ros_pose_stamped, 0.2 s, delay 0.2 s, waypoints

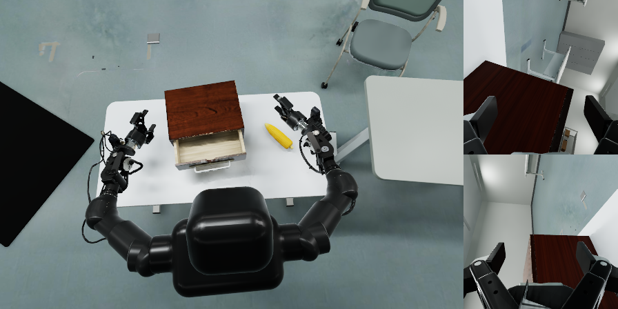R 584 -259 214, 85 50 -18, -9 -19 -98, 87. L 582 314 169, 88 -37 -29, 35 10 93, 87. Camera 29 -26 1193, 31 -2 -95, -9 -100 -1
right_pose: {position: {x: 0.5844, y: -0.2595, z: 0.2141}, orientation: {x: -0.687, y: 0.341, z: -0.349, w: 0.539}}
right_gripper: {position: 0.0874}
left_pose: {position: {x: 0.5819, y: 0.3141, z: 0.1687}, orientation: {x: 0.615, y: 0.518, z: 0.270, w: 0.530}}
left_gripper: {position: 0.0874}

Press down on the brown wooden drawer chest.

right_pose: {position: {x: 0.5688, y: -0.1796, z: 0.2341}, orientation: {x: -0.800, y: 0.087, z: -0.395, w: 0.443}}
left_pose: {position: {x: 0.4617, y: 0.2889, z: 0.1606}, orientation: {x: 0.628, y: 0.497, z: 0.257, w: 0.541}}
left_gripper: {position: 0.0785}
